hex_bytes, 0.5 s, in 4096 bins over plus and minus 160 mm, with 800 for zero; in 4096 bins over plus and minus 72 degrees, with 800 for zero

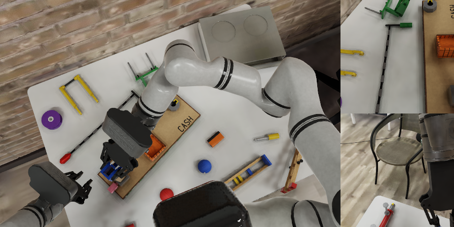R -138 762 81, -48 70 -52, -74 0 67, 29. L -225 852 65, 24 87 44, 77 11 -63, 25. Camera 990, 0 96 27, 100 0 0

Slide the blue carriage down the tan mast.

5587FBA9D800800800FFF80080080080080080099A
